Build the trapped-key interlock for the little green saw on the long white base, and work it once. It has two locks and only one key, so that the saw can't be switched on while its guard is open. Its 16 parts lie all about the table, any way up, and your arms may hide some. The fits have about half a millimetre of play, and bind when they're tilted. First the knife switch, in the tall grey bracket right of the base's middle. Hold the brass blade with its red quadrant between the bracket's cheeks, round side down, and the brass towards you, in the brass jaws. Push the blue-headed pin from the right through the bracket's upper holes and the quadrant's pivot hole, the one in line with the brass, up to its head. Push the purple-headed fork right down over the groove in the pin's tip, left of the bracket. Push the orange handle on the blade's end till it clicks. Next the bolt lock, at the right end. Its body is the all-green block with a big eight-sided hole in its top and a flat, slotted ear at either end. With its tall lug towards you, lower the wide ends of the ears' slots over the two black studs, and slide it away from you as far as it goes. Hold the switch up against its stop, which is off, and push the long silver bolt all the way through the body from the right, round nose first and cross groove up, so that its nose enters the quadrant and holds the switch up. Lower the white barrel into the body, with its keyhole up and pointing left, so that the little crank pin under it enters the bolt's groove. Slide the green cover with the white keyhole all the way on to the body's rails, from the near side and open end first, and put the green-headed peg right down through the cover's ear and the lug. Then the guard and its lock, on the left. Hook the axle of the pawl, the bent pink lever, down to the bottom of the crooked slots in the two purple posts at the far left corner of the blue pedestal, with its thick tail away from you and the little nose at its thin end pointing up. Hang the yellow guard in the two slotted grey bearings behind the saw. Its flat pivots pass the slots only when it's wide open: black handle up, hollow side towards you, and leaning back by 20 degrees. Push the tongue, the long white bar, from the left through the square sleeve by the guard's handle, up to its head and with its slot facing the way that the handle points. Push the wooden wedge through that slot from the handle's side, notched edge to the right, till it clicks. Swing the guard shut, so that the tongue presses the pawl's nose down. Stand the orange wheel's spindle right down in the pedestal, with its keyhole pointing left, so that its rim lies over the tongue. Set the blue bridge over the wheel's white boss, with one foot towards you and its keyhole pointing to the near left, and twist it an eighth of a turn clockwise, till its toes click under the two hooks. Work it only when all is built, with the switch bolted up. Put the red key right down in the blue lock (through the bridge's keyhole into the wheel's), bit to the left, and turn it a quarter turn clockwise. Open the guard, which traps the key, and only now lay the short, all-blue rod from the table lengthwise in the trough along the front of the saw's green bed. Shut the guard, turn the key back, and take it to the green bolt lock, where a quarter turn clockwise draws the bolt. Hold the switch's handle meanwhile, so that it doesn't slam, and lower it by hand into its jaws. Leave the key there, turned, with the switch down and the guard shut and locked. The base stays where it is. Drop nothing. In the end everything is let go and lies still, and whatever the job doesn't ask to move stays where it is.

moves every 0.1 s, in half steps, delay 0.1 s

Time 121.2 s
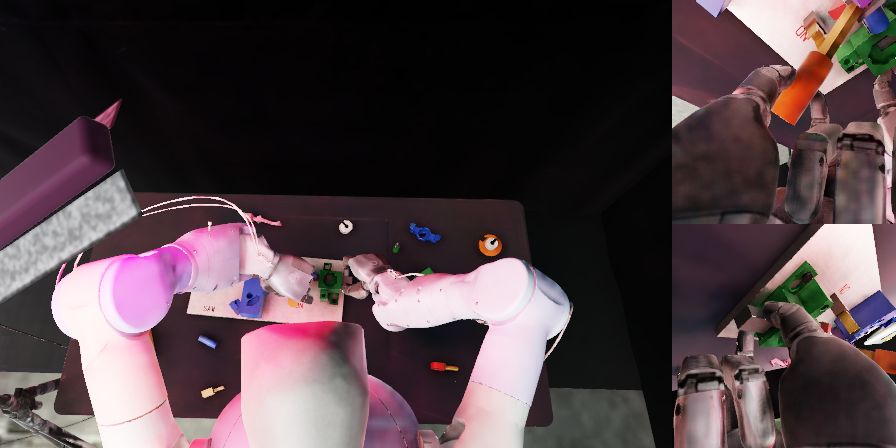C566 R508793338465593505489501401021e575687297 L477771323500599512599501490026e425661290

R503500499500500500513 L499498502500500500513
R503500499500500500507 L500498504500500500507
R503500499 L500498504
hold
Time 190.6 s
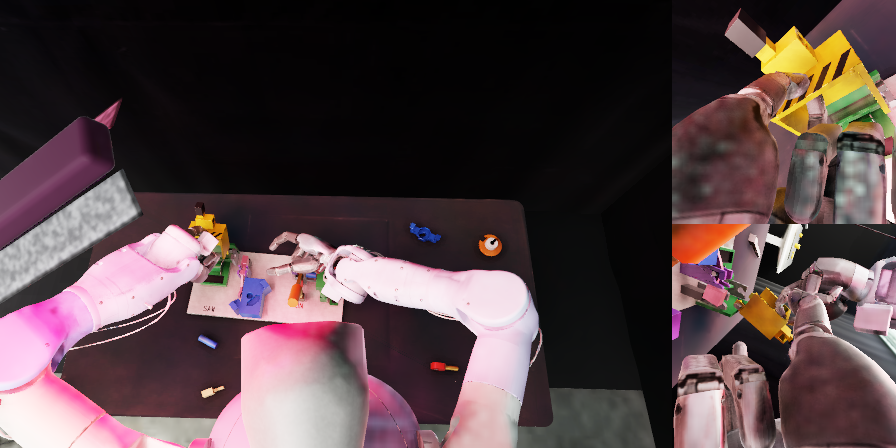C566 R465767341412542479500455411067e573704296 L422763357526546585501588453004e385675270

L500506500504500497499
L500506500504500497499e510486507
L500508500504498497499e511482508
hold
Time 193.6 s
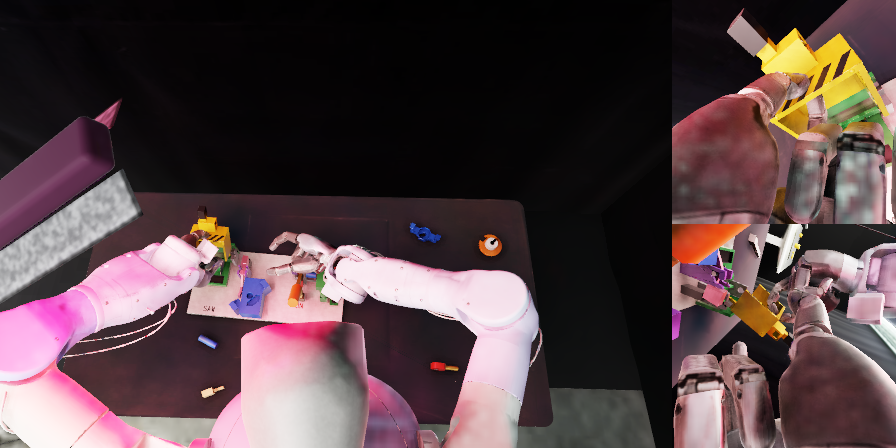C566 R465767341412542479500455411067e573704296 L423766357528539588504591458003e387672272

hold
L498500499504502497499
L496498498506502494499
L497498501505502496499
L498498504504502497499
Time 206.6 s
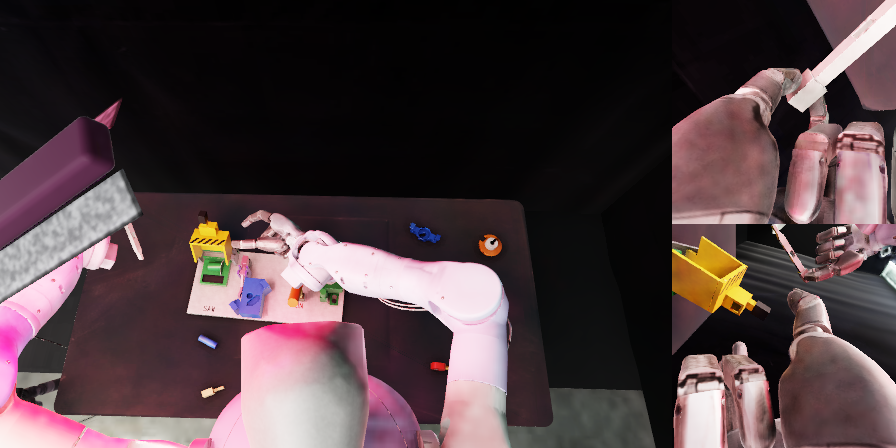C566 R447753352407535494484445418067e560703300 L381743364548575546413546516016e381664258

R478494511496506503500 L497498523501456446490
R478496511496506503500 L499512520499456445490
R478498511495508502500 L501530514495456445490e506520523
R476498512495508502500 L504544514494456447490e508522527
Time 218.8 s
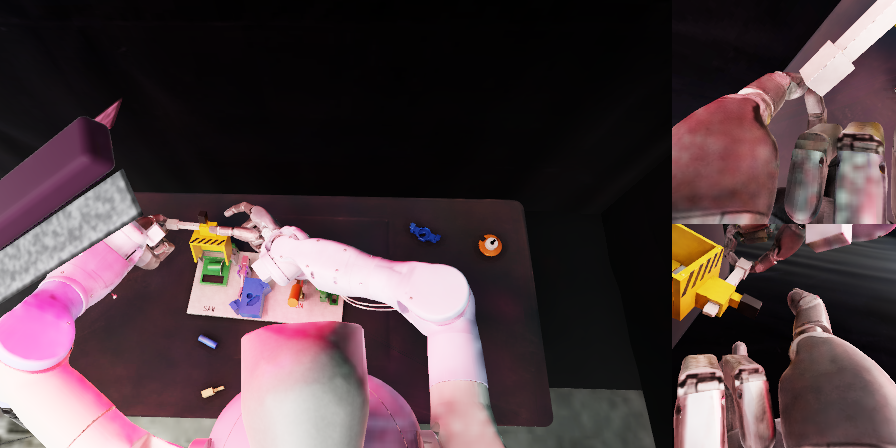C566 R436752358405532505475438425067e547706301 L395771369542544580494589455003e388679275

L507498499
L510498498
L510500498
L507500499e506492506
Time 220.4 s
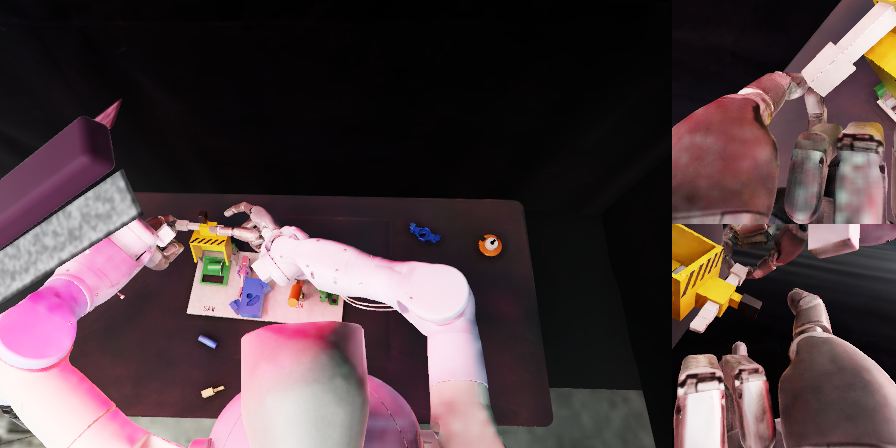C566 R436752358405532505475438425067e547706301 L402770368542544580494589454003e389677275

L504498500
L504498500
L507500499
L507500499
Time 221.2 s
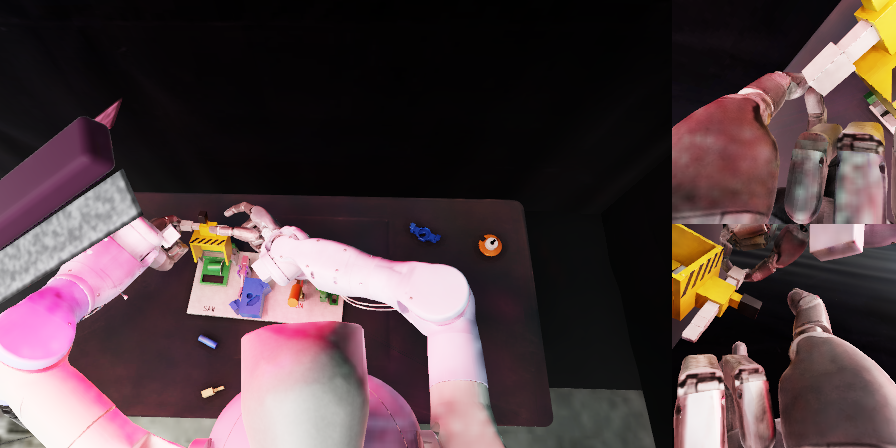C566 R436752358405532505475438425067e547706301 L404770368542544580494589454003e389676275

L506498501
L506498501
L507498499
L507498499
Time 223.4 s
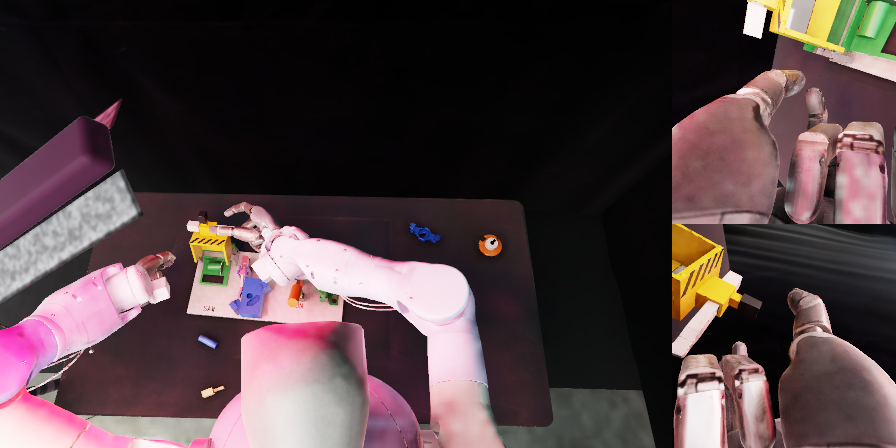C566 R436752358405532505475438425067e547706301 L402772342559550563451585478010e380669259

L531508419533552527505e476506451
L529504416532550528506
L526502412532550533505
L519504404528550537507
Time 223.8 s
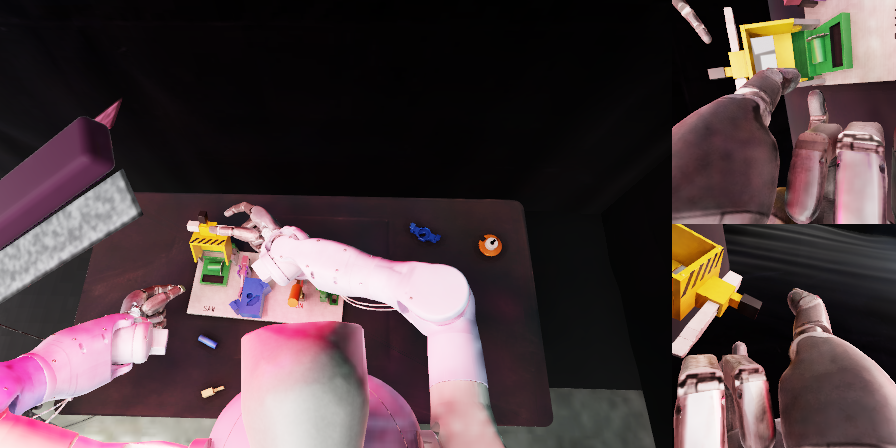C566 R436752358405532505475438425067e547706301 L408774324570551549433571521018e377668252

L517508398521550541505
L513516398516548542506
L511522397512548542500
L512528396506548544505
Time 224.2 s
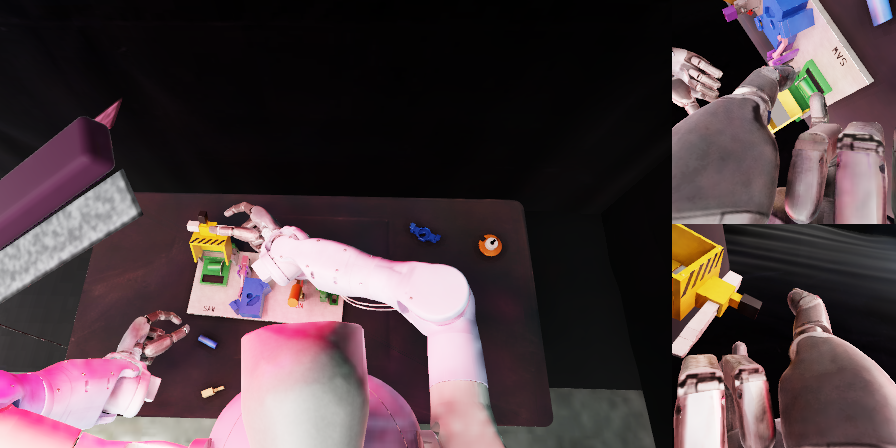C566 R436752358405532505475438425067e547706301 L412776303567567532430543557025e379664253

L511530397503546545500e510506528
L513536398503546545500e457526423
L515538404505546546500
L537542404518556552500e442560388
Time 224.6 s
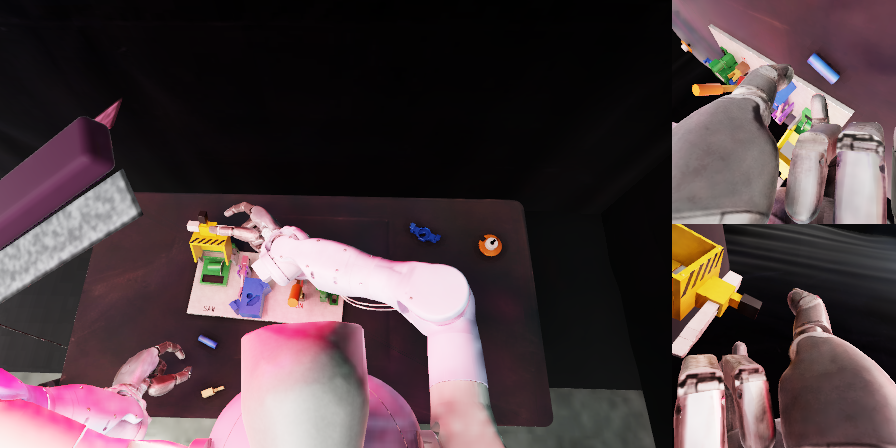C566 R436752358405532505475438425067e547706301 L414782284553583514441524577029e379665254

L556548398529568561500e448582409
L549536424530556550500e460572429
L540522449530542538500e470558446
L531508471526530527500e479544459
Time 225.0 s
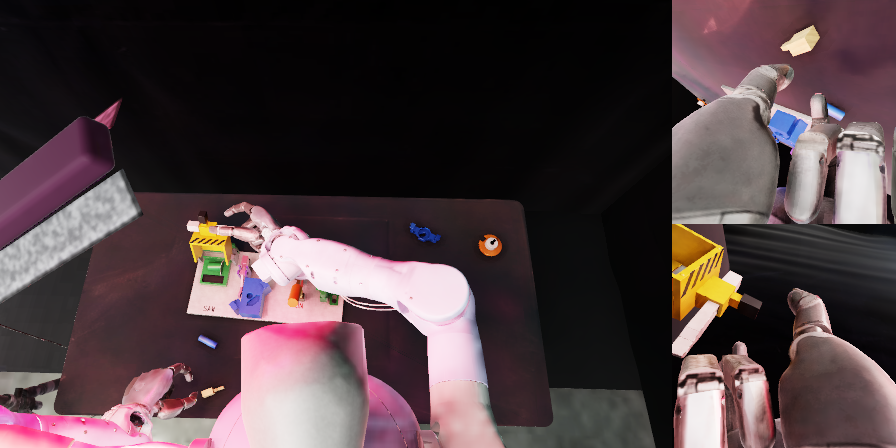C566 R436752358405532505475438425067e547706301 L418788272540592506457513589029e374671245

L521500486520518517500e487528473
L509498496510506507500e493514487
hold
hold
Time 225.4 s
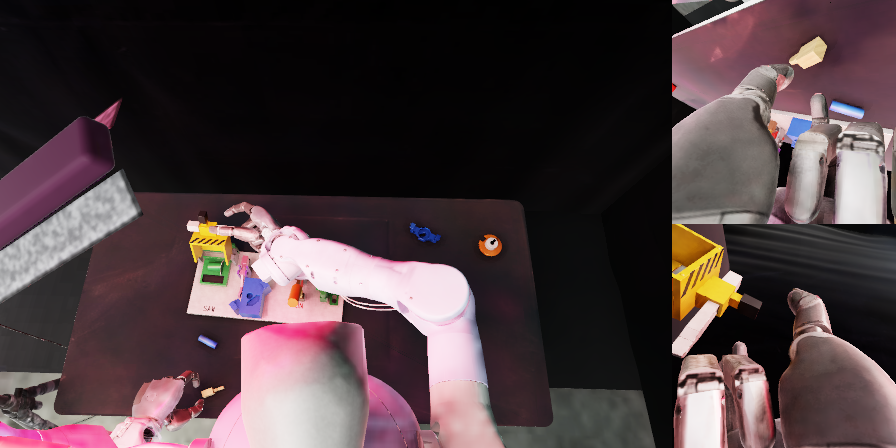C566 R436752358405532505475438425067e547706301 L421788270532594512466500594029e371676240

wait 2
L504528502
L507554504501502498500
L510556503
L510552503
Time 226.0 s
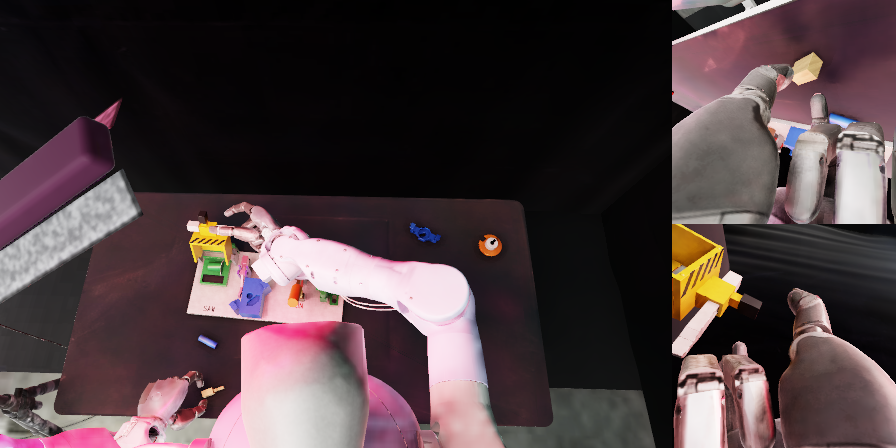C566 R436752358405532505475438425067e547706301 L422795270532594511467500594029e369683234

L508530502500500500492
L507510504500500500492
L504502505500500500491
L503500504500500500495
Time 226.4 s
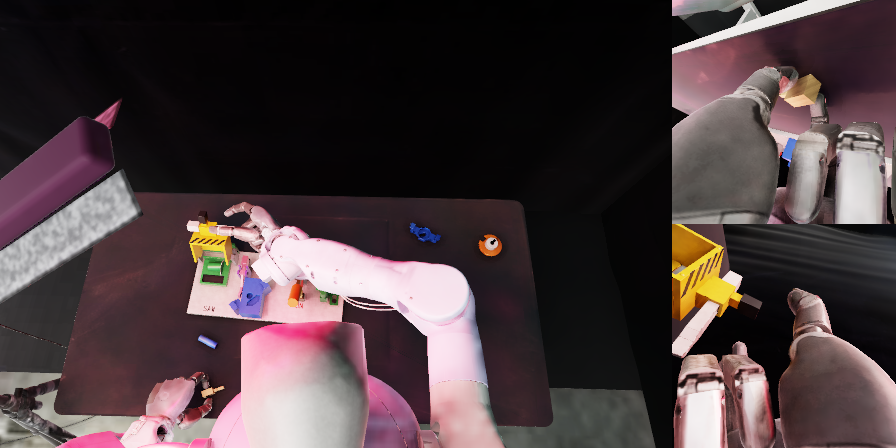C566 R436752358405532505475438425067e547706301 L423801271532594511467500594021e369691228

L502500501500500500482
L502500501500500500485
L500500500500500500491
L500500500502500501491
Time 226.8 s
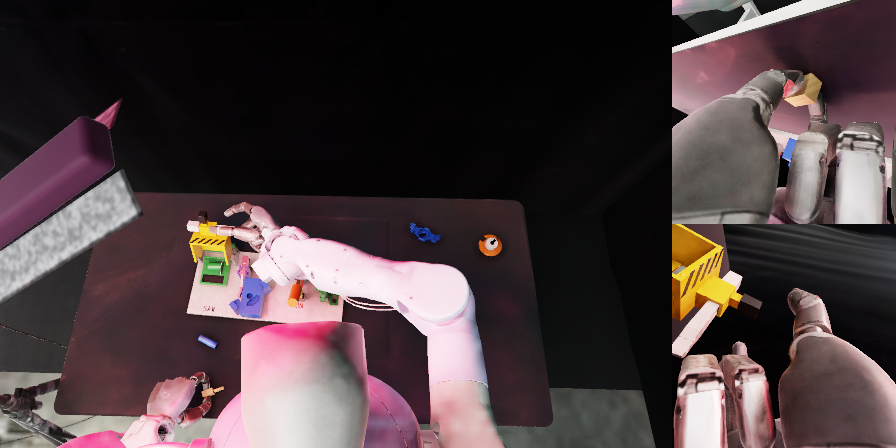C566 R436752358405532505475438425067e547706301 L424801271532594511467500594012e369691228

L500500500502500501491
hold
hold
hold
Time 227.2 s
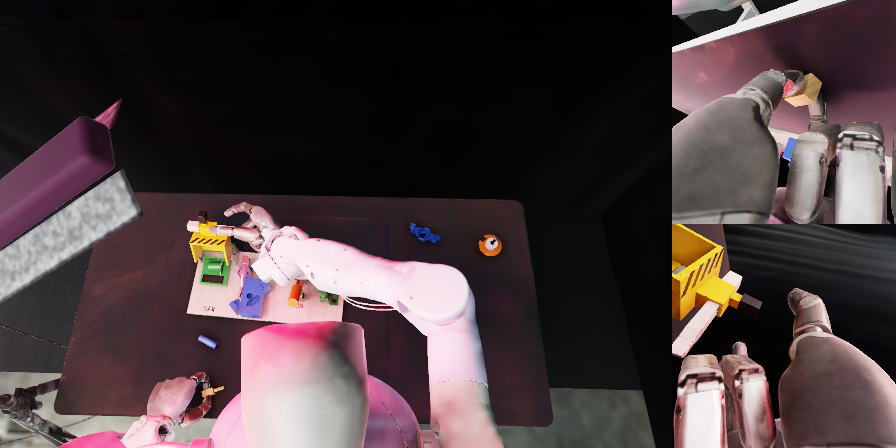C566 R436752358405532505475438425067e549707300 L424801271532594512467500594012e369691227

hold
R511482470476498519500
R523464440453496538500
R535450442446500546500
R540440446448502547500
R544434455448504547500
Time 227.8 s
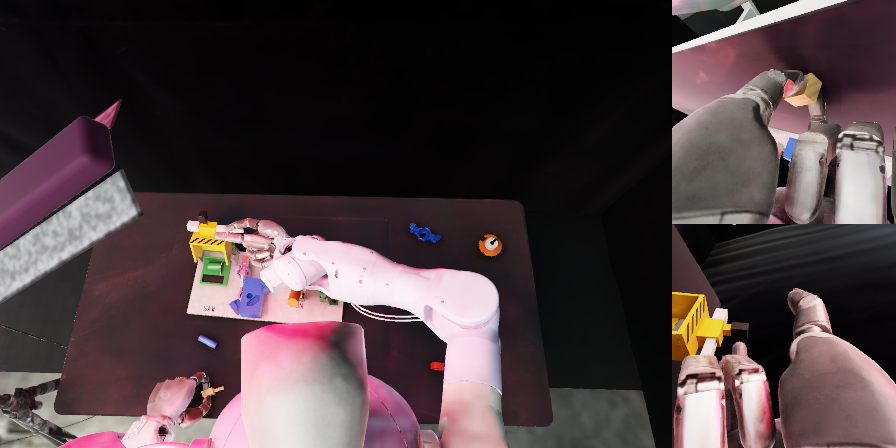C566 R441743347400505497497413450067e561712298 L424801271532594512467499594012e369691227

R546430463448508547500
R552428473450512548500
R556430480450512548500
R558436488451514546500
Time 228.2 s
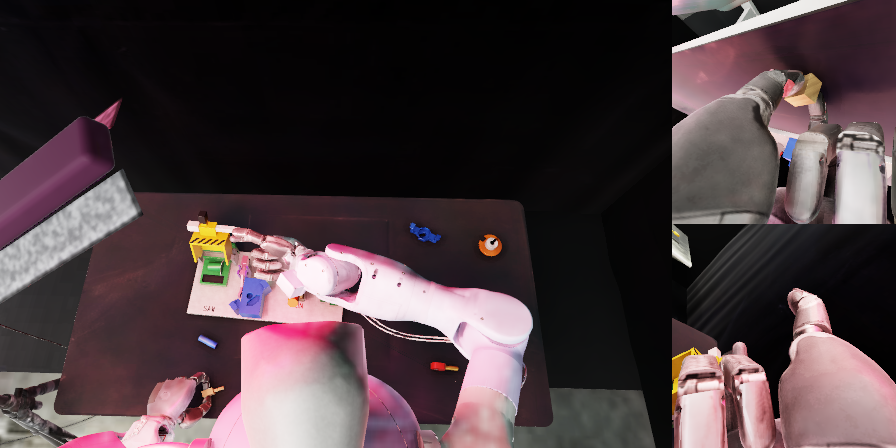C566 R451728340405469509529405486067e575721290 L424801271532594512467499594012e369691227

R562438494449516545500
R563450501447518544500
R562460506448520543500
R559472508447522540500
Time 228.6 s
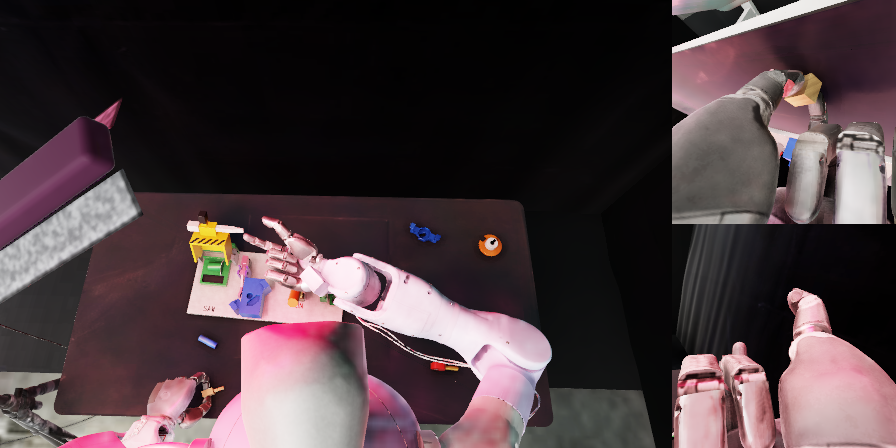C566 R465715339423448537561422515067e583730280 L424801271532594512467499594011e369691227

R558482510447522540500
R551500511445522536500
R545512510443522535500e487550452
R531528505442522533500e474554455
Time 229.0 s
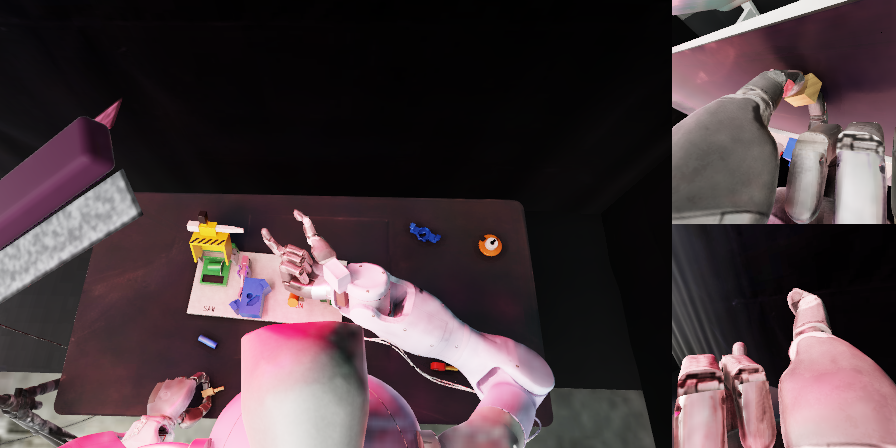C566 R476713341448451570583453529067e584739270 L424801271532594512467499594011e369691227

R523542503439522529500
R508556493437522525500
R497570485436520523500
R477576474439516517500
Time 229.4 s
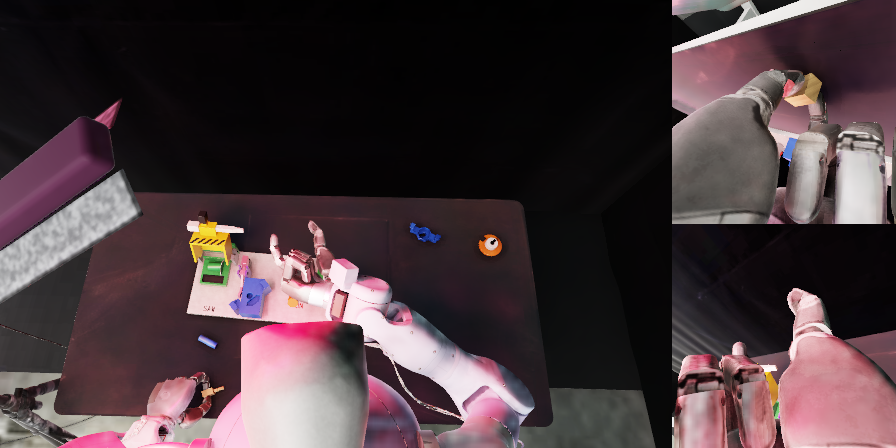C566 R480724341469481593595486528067e578748263 L424801271532594512467499594011e369691227

R464580470443514513500e500476543
R447570490469506506500e501464562
R443558518494502499500
R431552520
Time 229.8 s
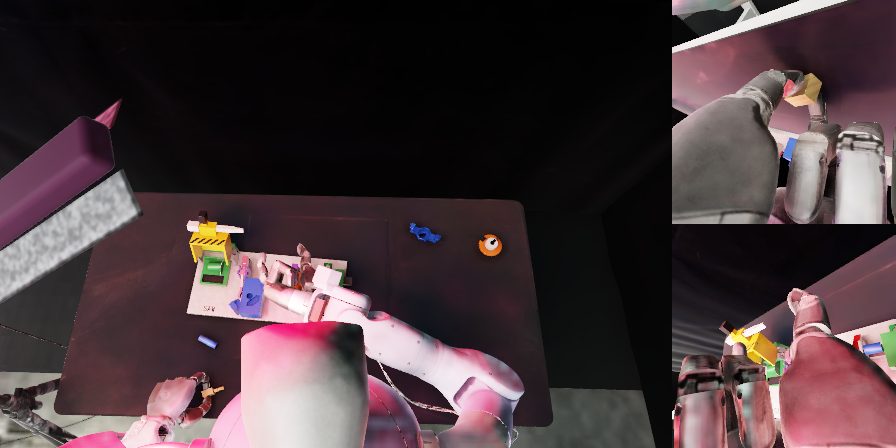C566 R472740338477509597597501523067e573747268 L424801271532594512467499594011e369691227

R430552522
R430550522e448496529
R431552520e447492531
R431552520
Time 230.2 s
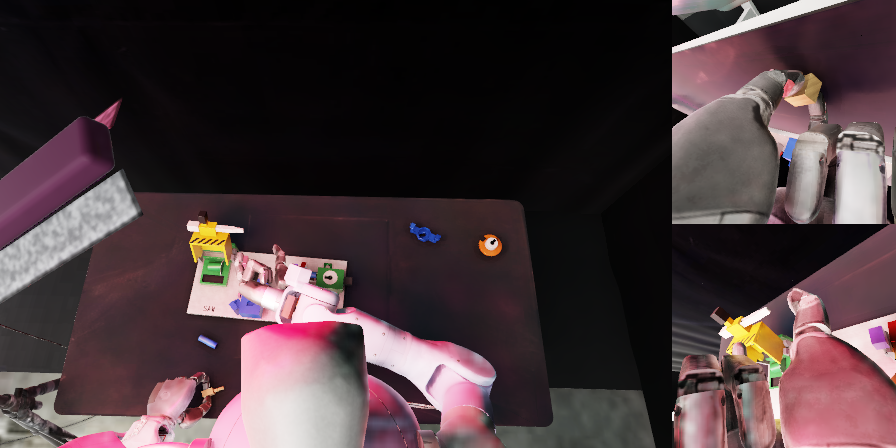C566 R457752343477510597597501523067e561748272 L424801271532594512467499594011e369691227

R431552520
R430550522
R430550522
R459526510
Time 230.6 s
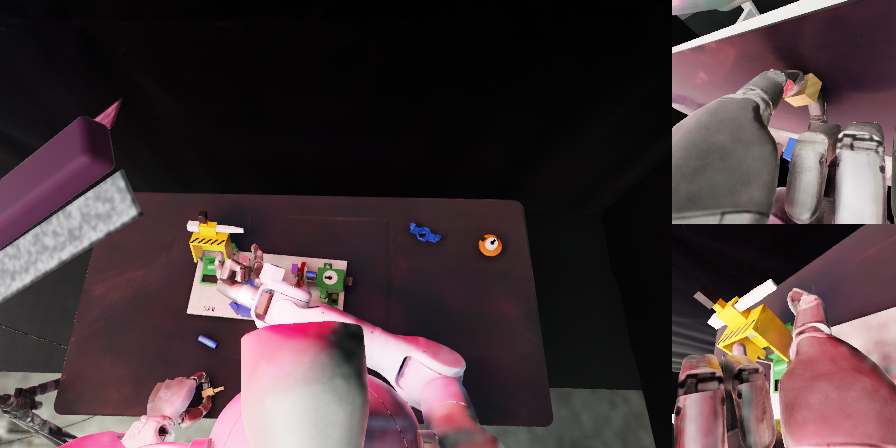C566 R442764348477510597597501523067e548748274 L424801271532594512467499594011e369691227

R488504501
hold
hold
L493478510498502504491
L485456519499504506491
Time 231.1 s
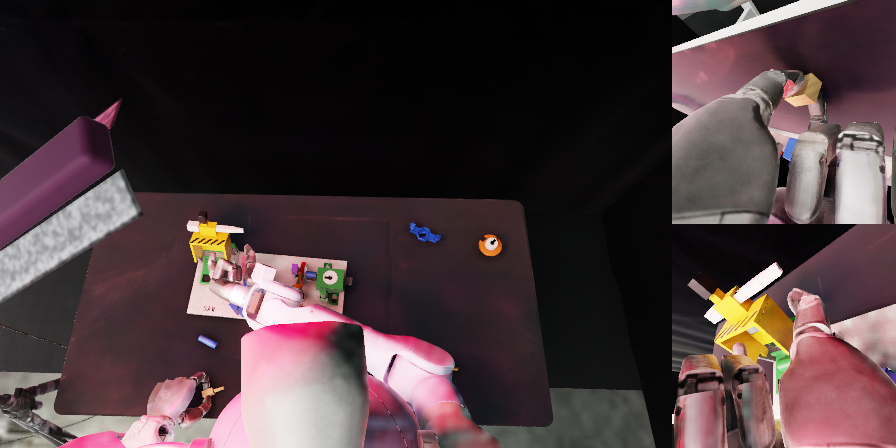C566 R439766348477510597597501523067e543748275 L423800271532594511467500594011e369690228

L463466553500512521491
L445486582498518533491
L447480596497520535491e513458548
L455472598498520533491e518454557
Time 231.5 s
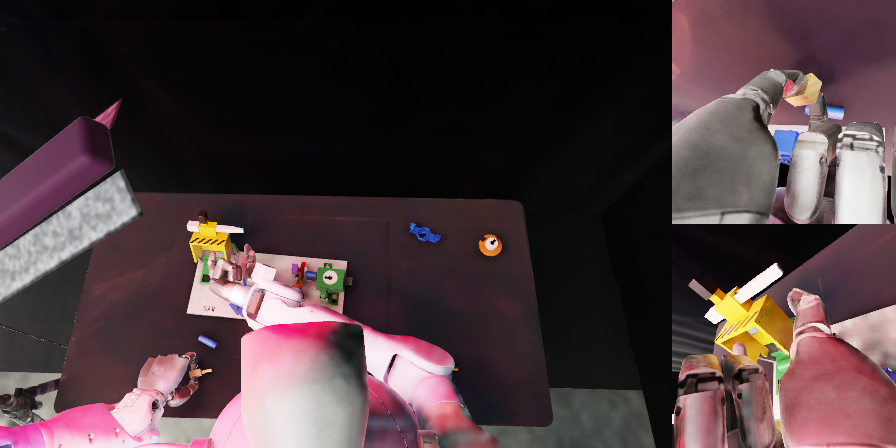C566 R439766348477509597597501523068e543748275 L415794284516598508476496597011e370680237

L467464593497522532491
L473454594497522532491
L484444595497524532491
L490438592495524531491e542440558
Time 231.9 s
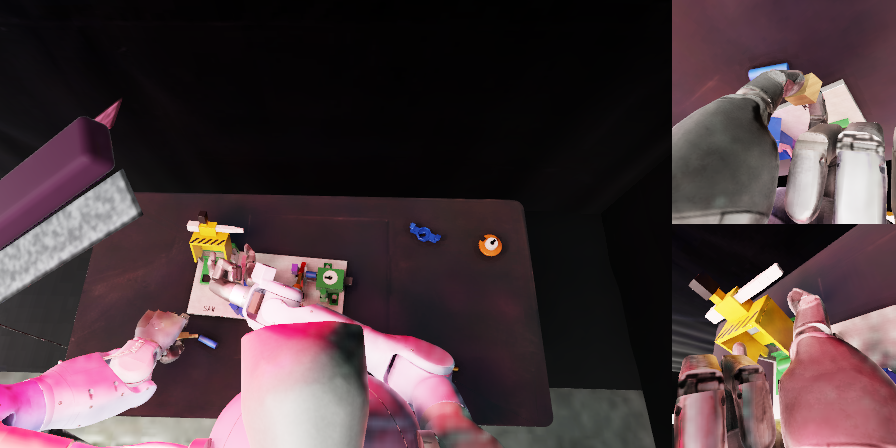C566 R439766348477509597597501523068e543748275 L408785305493600505494494600011e375670248

L497430587494522533491e552432559
L504426582493522535491
L511422578491522534491
L515418574490522536491
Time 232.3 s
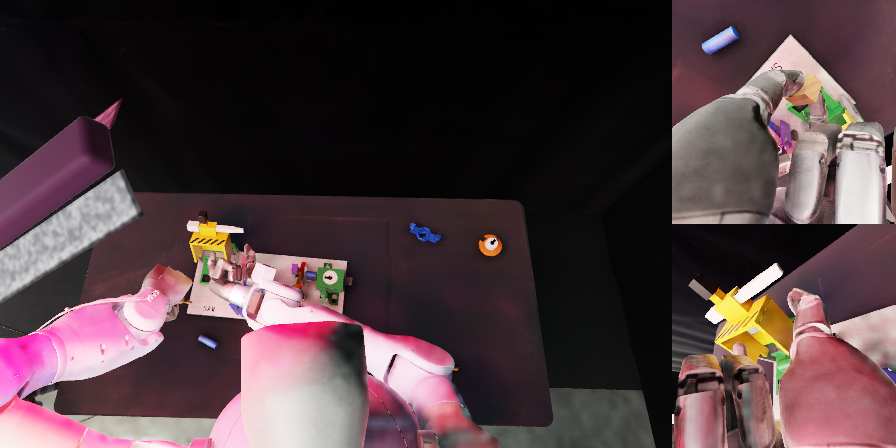C566 R439766348477509597597501523068e543748275 L408770323469595503511500599011e386657259

L523414568489520537491
L527412564487518538491
L533414562485514542491
L538416561486512544491
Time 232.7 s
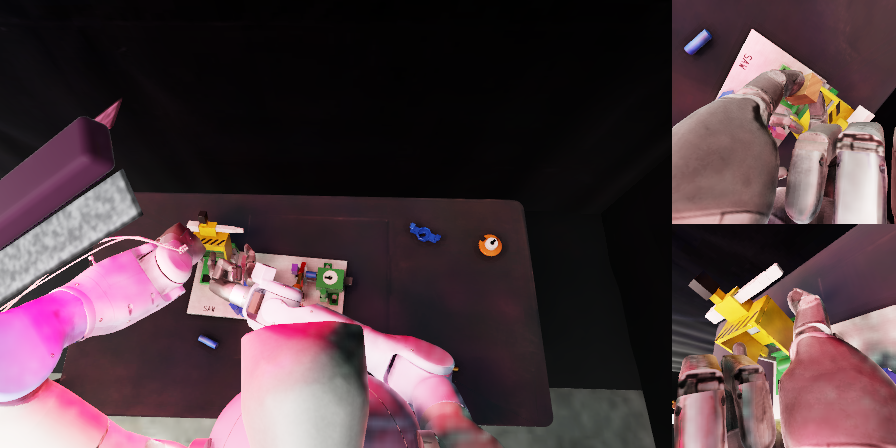C566 R439766348477509597597501523068e543748275 L412752338444583501522514596011e402646267

L548434568485508551491
L555452576482502556491
L557502580488500553491
L554540583495500547491
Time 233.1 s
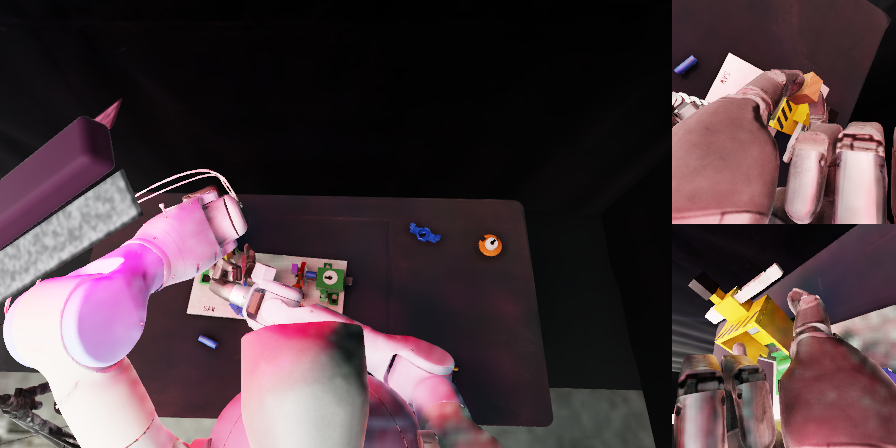C566 R439766348477509597597501523068e543748275 L422740354417556495517533593011e427646280

L549566574501504541491e579618573
L546576567506508535491e558628558
L524548535502504517491
L508514506
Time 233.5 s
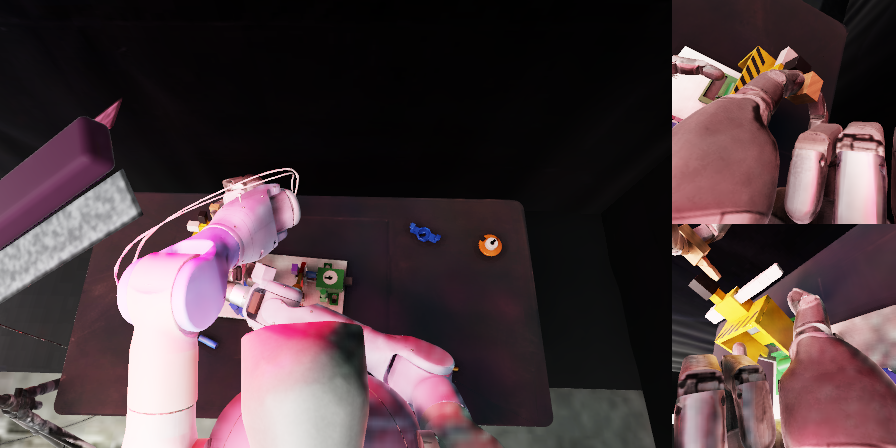C566 R439766348477509597597501523068e543748275 L431752369405531498510535593011e444666294

hold
hold
hold
L500506496
L500512491502500496491
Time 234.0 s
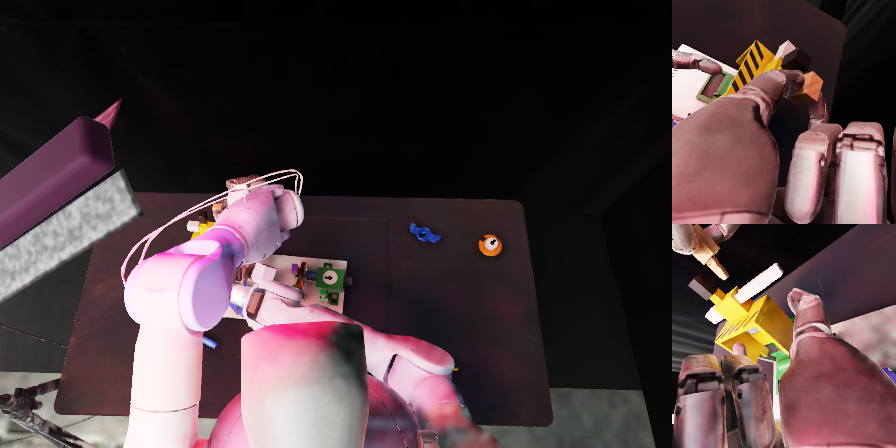C566 R439766348477509597597501523068e543748275 L431753369405530499510535593011e445668295

L500514491
L499512493500498496491
L501508494e476506503
Le478504502
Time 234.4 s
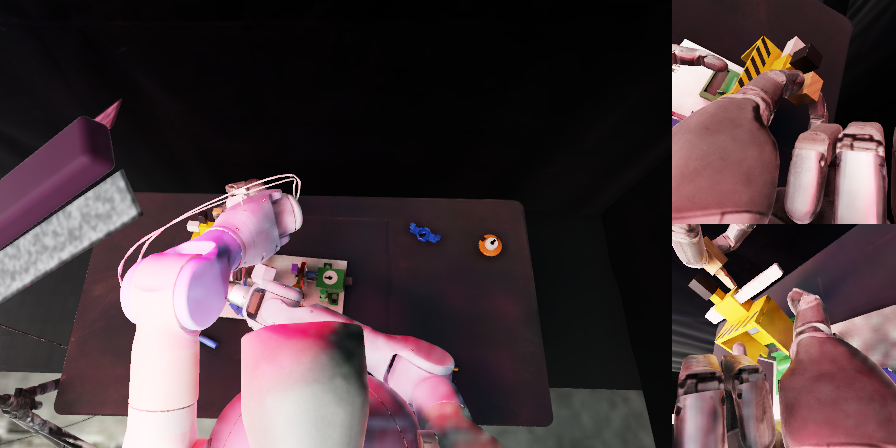C566 R439766348477509597597501523068e543748275 L431755367405533498510534593011e444669295

hold
hold
hold
hold
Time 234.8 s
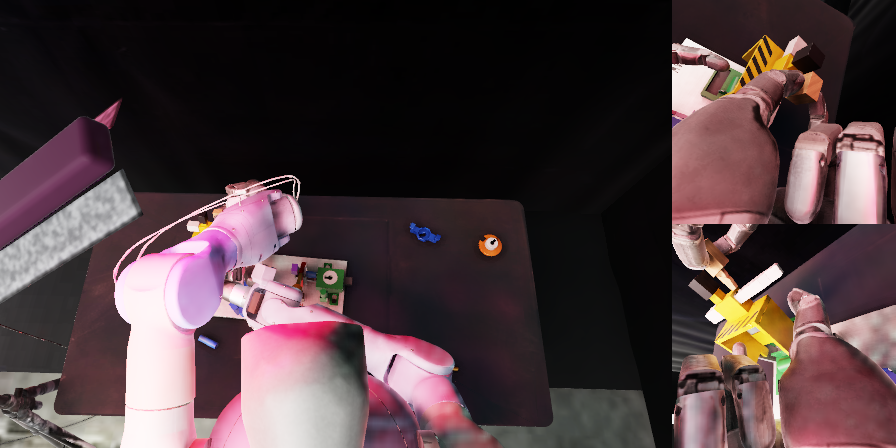C566 R439766348477509597597501523068e543748275 L431755367406533498510534593011e441669295

hold
L498502499
L498504499
L498506499
L498506499
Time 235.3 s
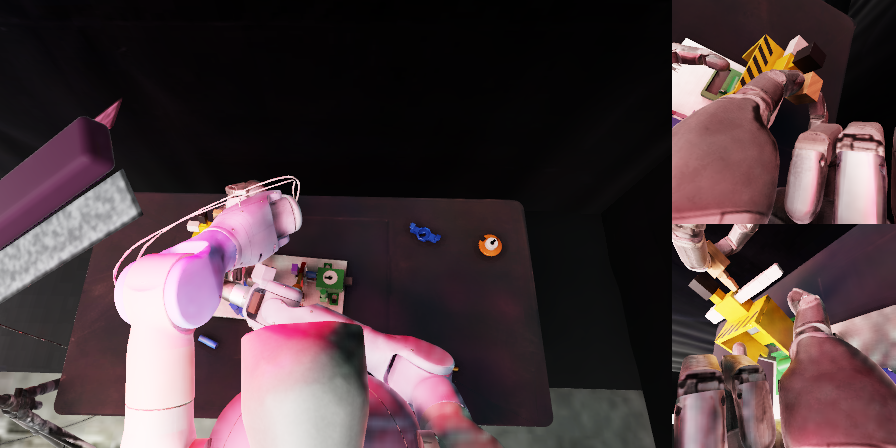C566 R439766348477509597597501523068e543748275 L431756367406533498510534593011e441670295

L499508497
L499508497e486508501
L499508497e485508503
L499508497
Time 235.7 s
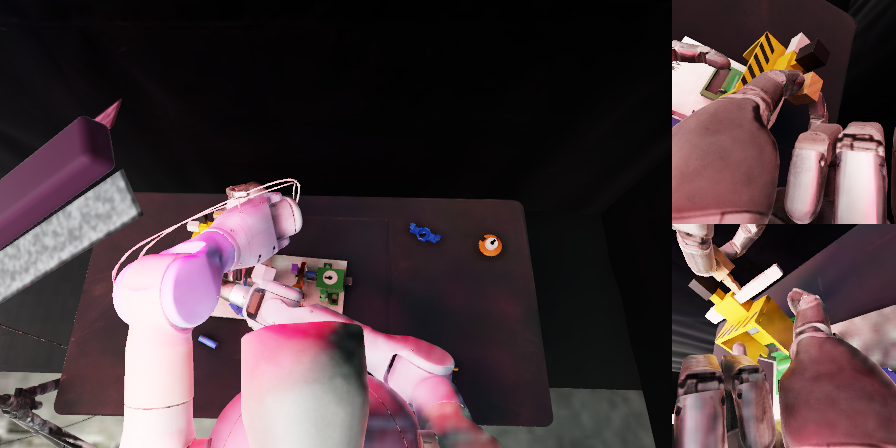C566 R439766348477509597597501523068e543748275 L431757367406533498510534593011e440671296

L501506498
L499506497
L499506497
L500508496
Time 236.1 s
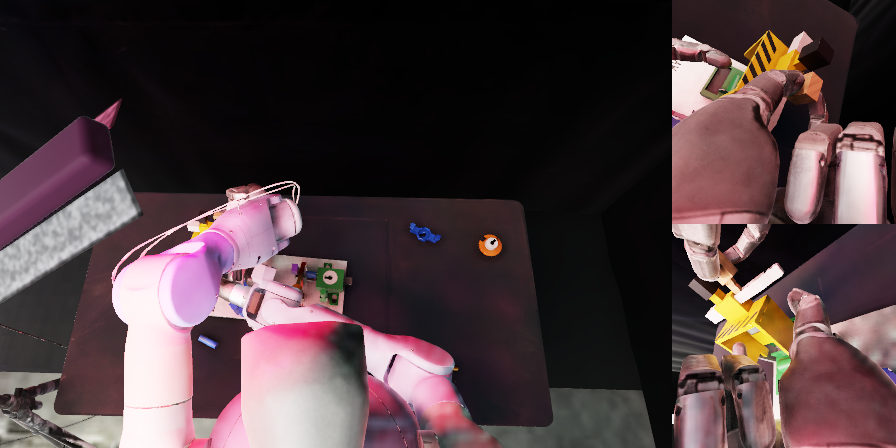C566 R439766348477509597597501523068e543748275 L431758366406533498510534593011e439672296

L500508496
L499508497
L499508497
L499508497
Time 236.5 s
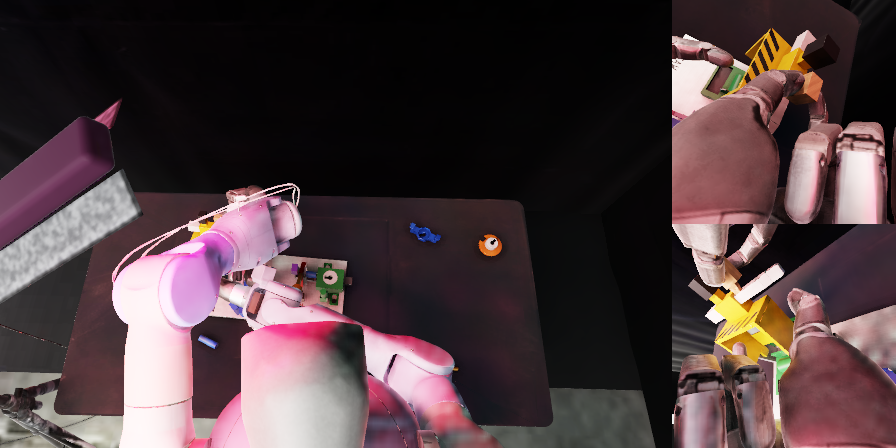C566 R439766348477509597597501523068e543748275 L431760366406533498510534593011e439672296

L500508496
L500508496
L501506498
L501506498
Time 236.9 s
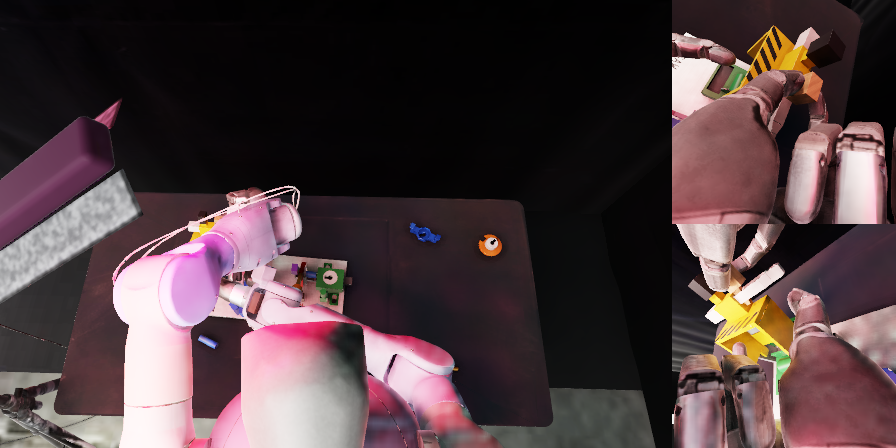C566 R439766348477509597597501523068e543748275 L431761365406533498510534593011e439673296

L499506497
L499506497
L500508496
L501506498
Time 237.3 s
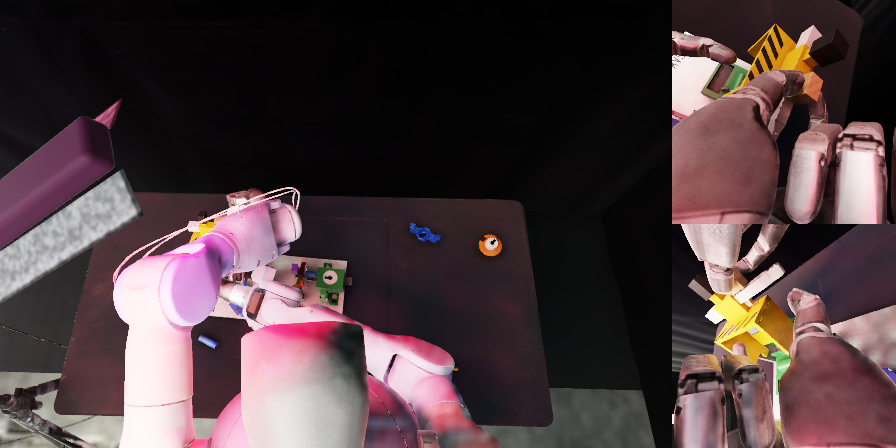C566 R439766348477509597597501523068e543748275 L431762365405533498510534594011e439674296

L501504498
L501504498
L501502498
L499502497
L499502497
L501504498
hold
L501502498498500499514
L499502497498500499507
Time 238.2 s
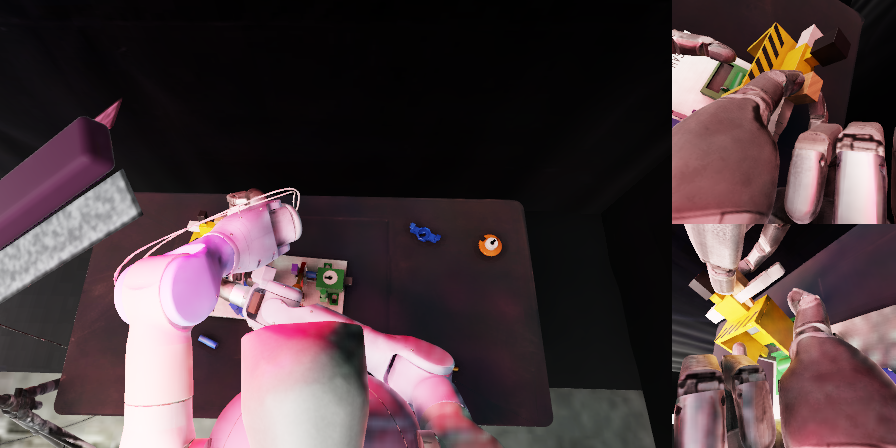C566 R439766348477509597597501523068e543748275 L431762365405533498510534594011e439674297

L499502497
L500500500
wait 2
L500498500500500500514
L500496500500500500514
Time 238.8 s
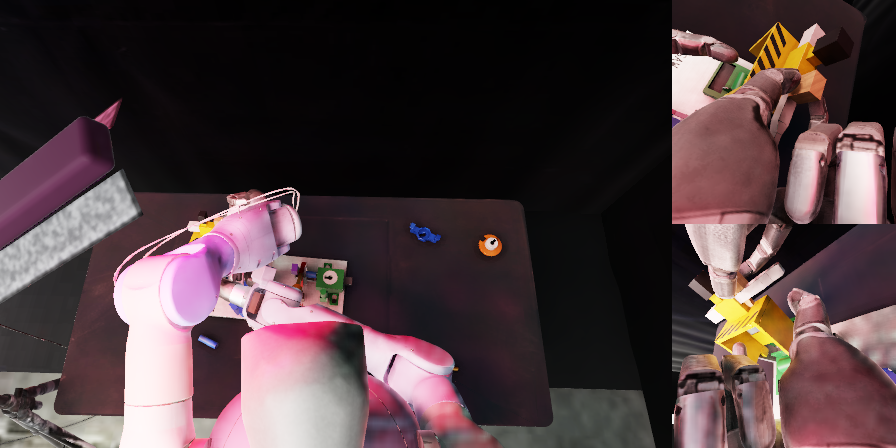C566 R439766348477509597597501523068e543748275 L431763365406533498510534593019e439674297

L502496501500500500507
L502496501
hold
hold
